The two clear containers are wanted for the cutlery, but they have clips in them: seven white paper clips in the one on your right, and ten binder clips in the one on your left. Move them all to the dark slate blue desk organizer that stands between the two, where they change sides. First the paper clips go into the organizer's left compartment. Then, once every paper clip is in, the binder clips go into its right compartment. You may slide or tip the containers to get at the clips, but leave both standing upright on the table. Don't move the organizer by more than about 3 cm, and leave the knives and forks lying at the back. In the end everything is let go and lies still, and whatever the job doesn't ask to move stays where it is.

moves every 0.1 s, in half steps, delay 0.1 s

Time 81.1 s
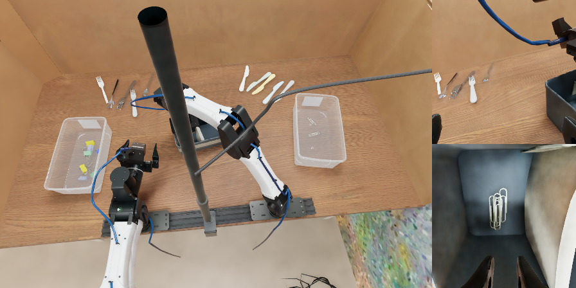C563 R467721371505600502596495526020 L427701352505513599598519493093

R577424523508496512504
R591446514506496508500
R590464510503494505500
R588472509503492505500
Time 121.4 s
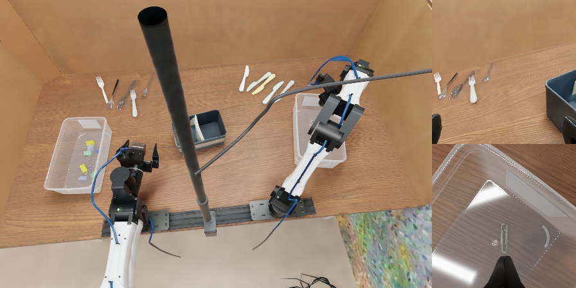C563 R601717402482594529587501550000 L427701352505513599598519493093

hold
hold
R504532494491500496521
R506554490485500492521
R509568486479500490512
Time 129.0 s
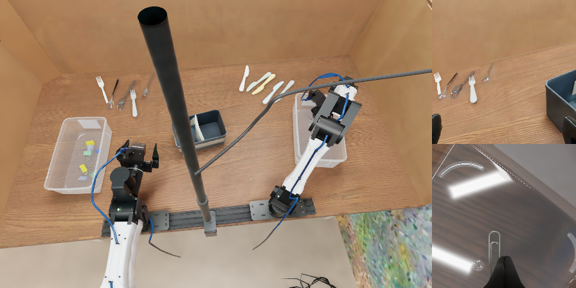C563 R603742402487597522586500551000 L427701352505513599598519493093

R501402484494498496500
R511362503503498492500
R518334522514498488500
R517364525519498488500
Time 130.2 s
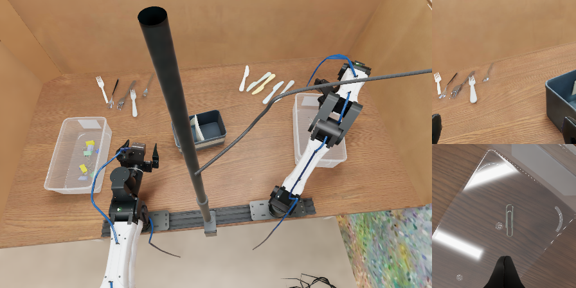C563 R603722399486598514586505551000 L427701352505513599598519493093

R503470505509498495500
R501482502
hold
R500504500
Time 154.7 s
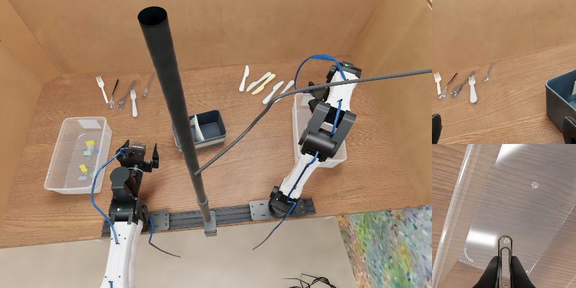C563 R589711382497600506595501531009 L427701352505513599598519493093

R405502472
R408504475498506501500
R411502476499506498500
R411500476501506497500
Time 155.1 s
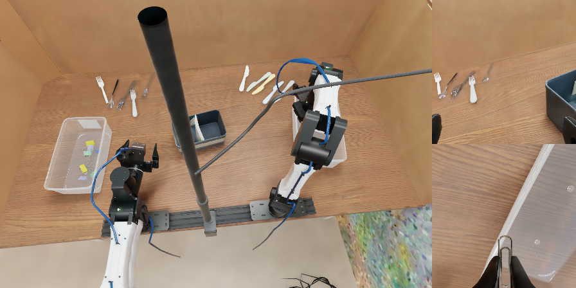C563 R574710378496600505595502531009 L427701352505513599598519493093

R413500475501508497500
R415502474501508497500
R417504473501510497500
R417504473501510497500
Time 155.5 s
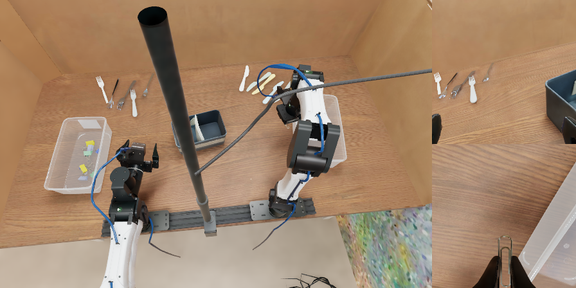C563 R559709375496600506595502532009 L427701352505513599598519493093

R417504473501510497500
R419504474500510496500
R421506473500510496500
R421506473500510496500
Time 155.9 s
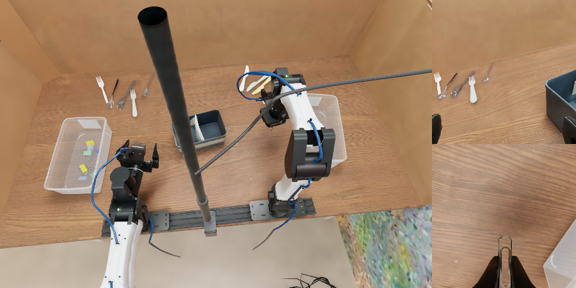C563 R544709372495600506595502532009 L427701352505513599598519493093

R423506472500510496500
R423506472502512495500
R423506472502512495500
R425506473502512495500
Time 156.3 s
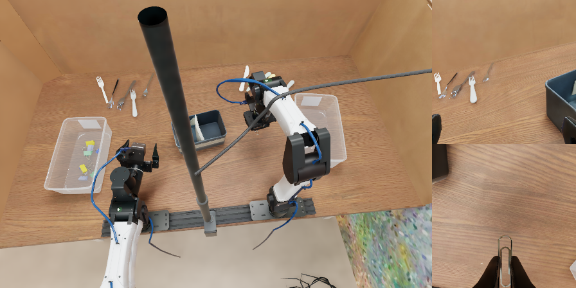C563 R530709368496600505595502532009 L427701352505513599598519493093

R425504476503512496500
R424504478503512496500
R422504484503510496500
R418504493504510495500
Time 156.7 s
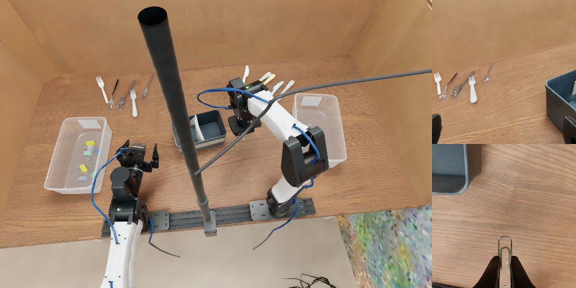C563 R516709363496600504595502531009 L427701352505513599598519493093

R415502496504510495500
R415500496504510495500
R415500501505510497500
R415502501504510495500
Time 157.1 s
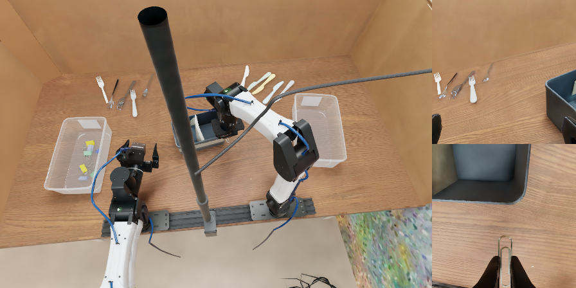C563 R502709361497600504595502530009 L427701352505513599598519493093

R417502500504510495500
R416504507504510495500
R415504514504508495500
R417504518504508495500
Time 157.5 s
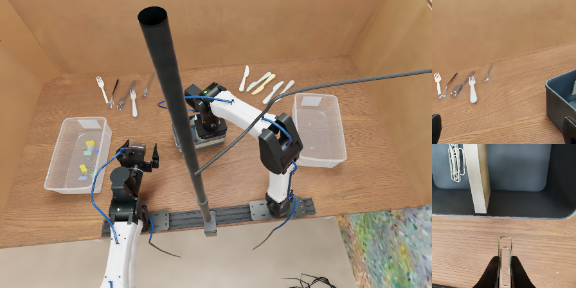C563 R489709361497600504596502529009 L427701352505513599598519493093

R421508530504506495500
R424510539507506496500
R427512546507504496500
R434528543504504495500
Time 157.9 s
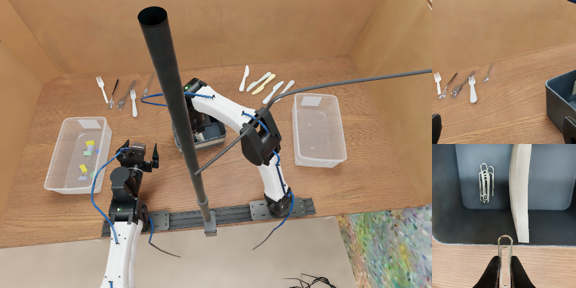C563 R474710367497600505596502526009 L427701352505513599598519493093

R436540542504502495500
R456564527504502495500
R470580516504500495500
R486582503504500494500
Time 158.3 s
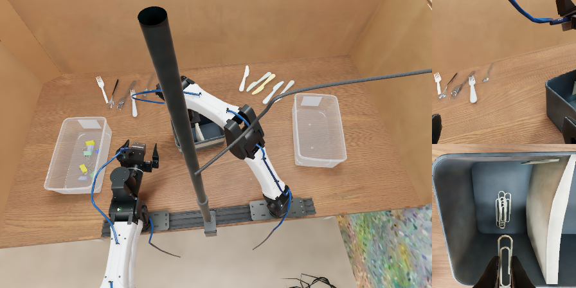C563 R465716374496600506597503525009 L427701352505513599598519493093

R502586490499500489500
R507584487498500487500
R507572487499500489500
R505562488501500488500
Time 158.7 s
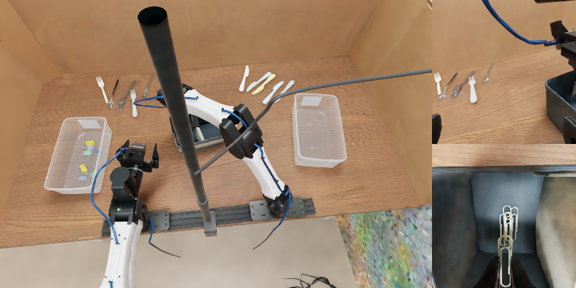C563 R463725375495600506597503525009 L427701352505513599598519493093

R505554488502500490500
R505546488502500490500
R507544487499500489500
R505542488500500491500
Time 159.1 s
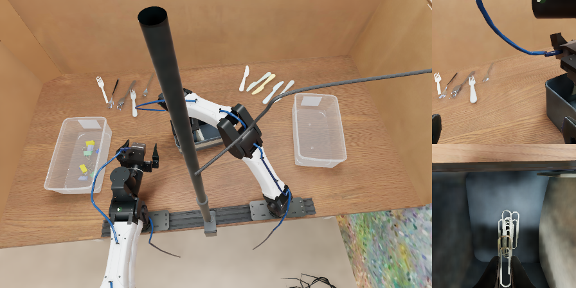C563 R463730375495600506597503525009 L427701352505513599598519493093

R505546488500500491500
R507546487500500491500
R507544487499500489500
R507538487499500489500
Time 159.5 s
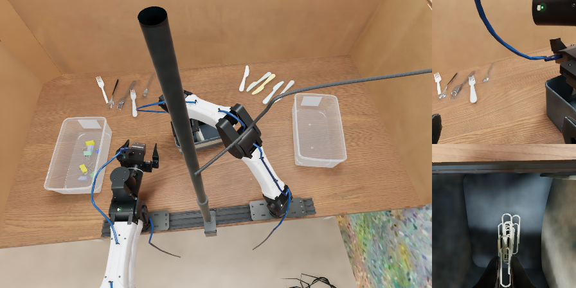C563 R463732375495600506597503525009 L427701352505513599598519493093

R507534487500500491500
R505528488500500491500
R507526487500500491500
R505524488500500491500
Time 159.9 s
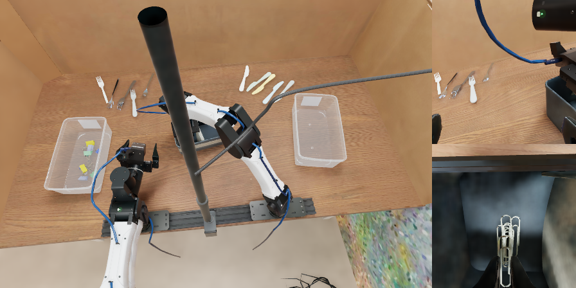C563 R463734375496600506597503525009 L427701352505513599598519493093

R505524488500500491500
R506522490501500493500
R506516495
R503508501
hold
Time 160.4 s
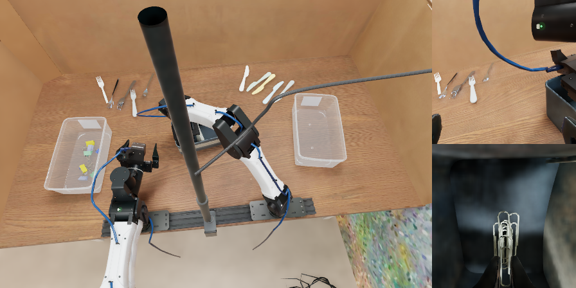C563 R464737373499600506597499525009 L427701352505513599598519493093

hold
hold
hold
hold
R499500498500498500514 L471504504486496498495
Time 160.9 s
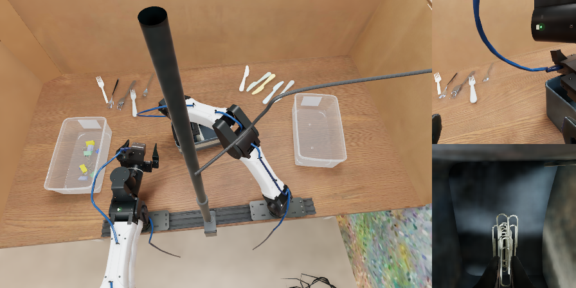C563 R464737373499600507597499525009 L427701352505513599598519493093

R501500497500498500510 L441508508471492497495
R501470497 L437502508465494498492
R500438500 L456490507471504497494
R496410505 L466486508477510498500
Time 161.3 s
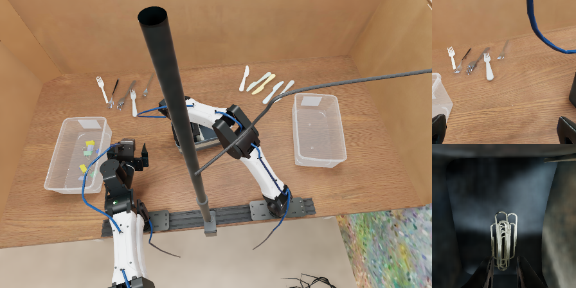C563 R465737372502600505597497525020 L415705353495531595599515501085

R480388517507500510500 L454490510472508499495
R480380517508500512500 L443492511468506499495
R496384513510500511500 L433490514466506499492
R510390511510500511500 L430488516467504501494
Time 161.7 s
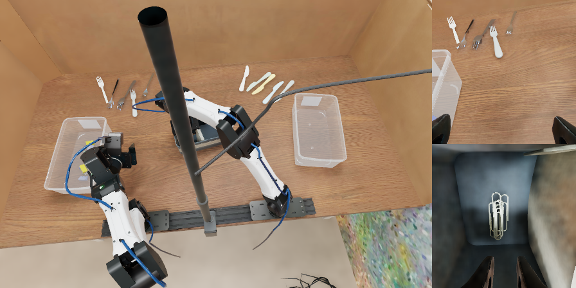C563 R466725372504600503597496525020 L405707353494551586600509501078

R539404507510502511500 L425486516465504502492
R555402510514504515500 L420488514465502502495
R578418507514506513500 L422486515471502504493
R590442510512506510500 L428490512474502507495
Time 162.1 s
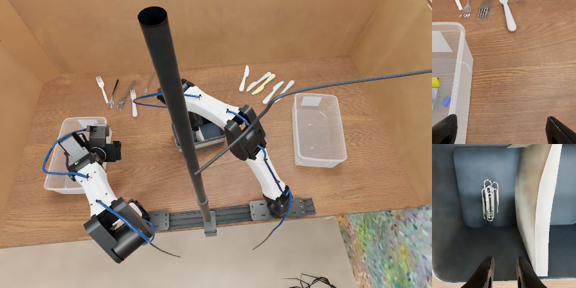C563 R471715370502600504597497524020 L393708354498571570600503501068

R595462505510506506500 L431490511477502507500
R595470501509504504500 L430494509474500507494
R592468500509502504500 L429496507473498505494
R590466501510502506500 L429496507473498505500
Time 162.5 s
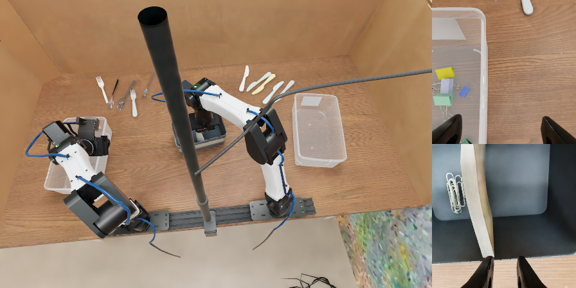C563 R484713370501600506598497520020 L385709356499581559600502500062

R591468503510502506500 L429498505472498503495
R592470500510502506500 L429498505472498503495
R592472500509502504500 L428500504472498503500
R591474498509502504500 L428500504472498503494
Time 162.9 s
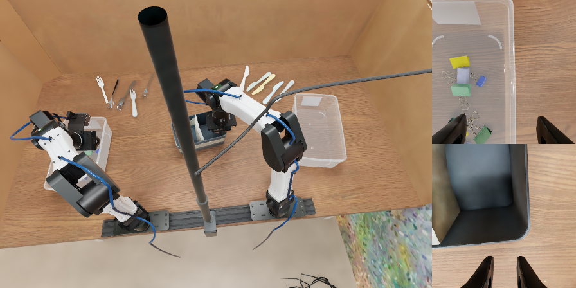C563 R501712369501600508599498516020 L374709357500591542600499501055

R589474499512502505500 L428502504472498503494
R589476497512502505500 L428504504471498501500
R588476495509500504500 L433504501474498502500
R588478495509500504500 L439504500479498502500
